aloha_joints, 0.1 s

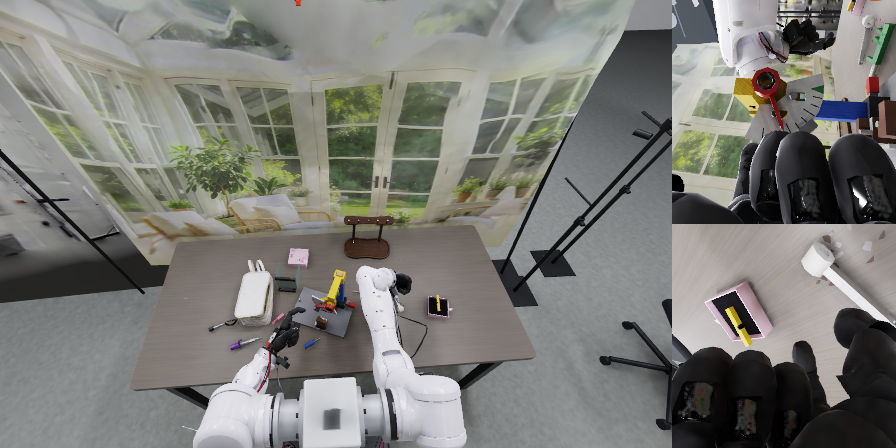R joints -65 -96 86 -74 -139 36 80, 491 -300 101, -6 -1 -100, -25 97 1, 31, tips -21 -129 207, -8 -164 200, -10 -118 108, 4 -116 106, 15 -113 97. L joints 121 -65 -82 -106 -23 -21 -20, 322 95 215, 6 -82 57, 90 -20 -38, 73, tips -47 115 200, -28 198 196, -8 128 111, 4 125 96, 20 119 86. Camera -103 -8 1268, 65 -3 -76, -5 -100 -1
[2.113, -1.132, -1.432, -1.846, -0.403, -0.361, -0.352, 0.79, -0.047, 0.115, 0.200, -0.028, 0.198, 0.196, -0.008, 0.128, 0.111, 0.004, 0.125, 0.096, 0.020, 0.119, 0.086, -1.128, -1.679, 1.499, -1.290, -2.429, 0.624, 1.402, 0.32, -0.021, -0.129, 0.207, -0.008, -0.164, 0.200, -0.010, -0.118, 0.108, 0.004, -0.116, 0.106, 0.015, -0.113, 0.097]

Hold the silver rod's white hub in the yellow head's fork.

[2.113, -1.132, -1.432, -1.846, -0.403, -0.361, -0.352, 0.81, -0.046, 0.115, 0.200, -0.027, 0.198, 0.196, -0.008, 0.128, 0.111, 0.004, 0.125, 0.096, 0.020, 0.119, 0.086, -1.137, -1.678, 1.501, -1.257, -2.408, 0.654, 1.367, 0.32, -0.021, -0.129, 0.207, -0.008, -0.164, 0.200, -0.010, -0.118, 0.108, 0.004, -0.116, 0.107, 0.015, -0.113, 0.096]
